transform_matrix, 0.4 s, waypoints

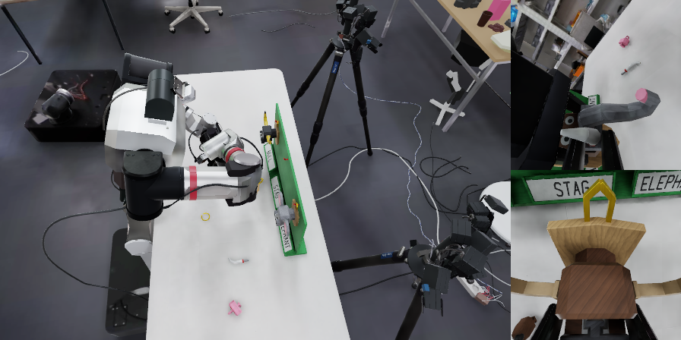R 247 20 175, 21 -8 -97, -9 -99 6, 57. L 198 62 189, 27 -94 -21, -61 0 -80, 13. Camera 231 -695 1285, 7 57 -82, 99 -13 0
right matrix: 0.973 -0.091 0.212 0.247 -0.076 -0.994 -0.079 0.020 0.217 0.061 -0.974 0.175; gripper: 0.057
left matrix: -0.749 -0.605 0.270 0.198 -0.341 0.003 -0.940 0.062 0.568 -0.796 -0.209 0.189; gripper: 0.013

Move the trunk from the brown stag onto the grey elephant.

right matrix: 0.973 -0.092 0.210 0.247 -0.077 -0.994 -0.078 0.020 0.216 0.060 -0.974 0.175; gripper: 0.017
left matrix: -0.752 -0.605 0.264 0.167 -0.337 0.007 -0.942 0.077 0.567 -0.797 -0.209 0.213; gripper: 0.000
